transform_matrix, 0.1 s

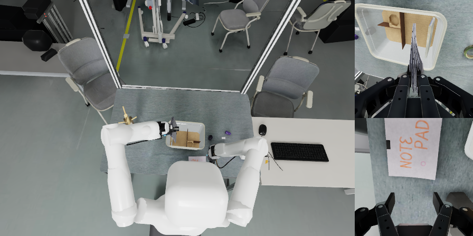R 321 -224 52, 1 -6 -100, 100 4 1, 70. L 458 44 252, 33 -29 -90, 5 96 -29, 11. Camera -19 35 1291, 48 -2 -88, 0 -100 2
right matrix: -0.041 0.999 0.009 0.321 0.998 0.042 -0.057 -0.224 -0.057 0.007 -0.998 0.052; gripper: 0.070
left matrix: -0.942 0.050 0.332 0.458 -0.050 0.957 -0.285 0.044 -0.332 -0.285 -0.899 0.252; gripper: 0.011

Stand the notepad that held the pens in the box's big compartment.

right matrix: -0.032 0.999 0.002 0.318 0.999 0.032 -0.022 -0.221 -0.022 0.001 -1.000 0.045
left matrix: -0.929 0.069 0.364 0.465 -0.026 0.968 -0.249 0.042 -0.370 -0.241 -0.897 0.254; gripper: 0.000
